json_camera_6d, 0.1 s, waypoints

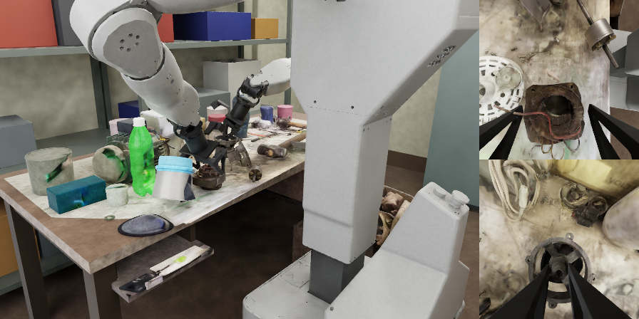R -50 -87 1460, -46 79 41, 26 -32 91, 26. L -90 26 1166, 29 70 65, 81 18 -55, 89. Camera 463, 0 -95 -32
{"right": {"position": [-0.050, -0.087, 1.460], "rotation": [-0.850, -0.523, 0.058, 0.261, -0.324, 0.910], "gripper": 0.026}, "left": {"position": [-0.090, 0.026, 1.166], "rotation": [0.506, -0.690, 0.518, 0.814, 0.183, -0.552], "gripper": 0.089}}

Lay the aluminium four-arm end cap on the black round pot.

{"right": {"position": [-0.049, -0.085, 1.460], "rotation": [-0.851, -0.522, 0.058, 0.260, -0.323, 0.910], "gripper": 0.000}, "left": {"position": [-0.089, 0.026, 1.167], "rotation": [0.510, -0.687, 0.518, 0.814, 0.192, -0.548], "gripper": 0.090}}
